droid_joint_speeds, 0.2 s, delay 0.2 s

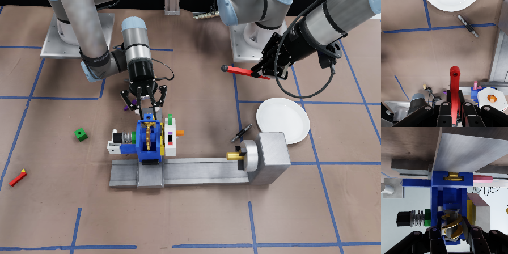R joints 118 -46 137 -258 -106 183, 467 -60 130, 96 19 -23, -19 98 0, 35. L joints -75 -80 -110 -93 65 -67, 405 226 266, -11 -47 -88, 99 -9 -7, 12. Camera 869 17 792, -49 6 -87, 2 100 5

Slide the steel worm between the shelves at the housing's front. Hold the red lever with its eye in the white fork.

[0.07, -0.02, -0.06, 0.10, -0.16, 0.04, 1.00, 0.00, 0.00, 0.00, 0.00, 0.00, 0.00, 1.00]
